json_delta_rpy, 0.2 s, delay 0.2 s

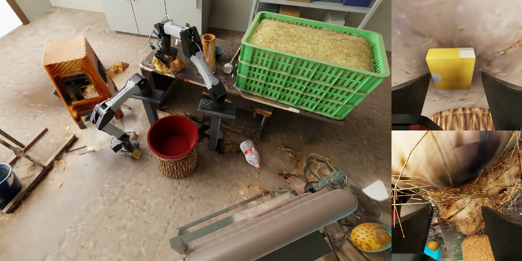R 273 162 503, 0 13 -99, 99 -16 -2, 86. L -226 329 16, 2 6 -100, 100 1 2, 86. Camera -767 -314 1318, 55 16 -82, 27 -96 -1

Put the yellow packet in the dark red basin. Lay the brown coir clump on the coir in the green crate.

{"right": {"position": {"x": 0.5, "y": -0.2, "z": 0.6}, "rotation": {"roll": 0.1, "pitch": -0.3, "yaw": 0.2}, "grip": 1.00}, "left": {"position": {"x": 1.0, "y": -0.5, "z": -0.2}, "rotation": {"roll": -0.2, "pitch": -0.3, "yaw": -0.2}, "grip": 0.46}}
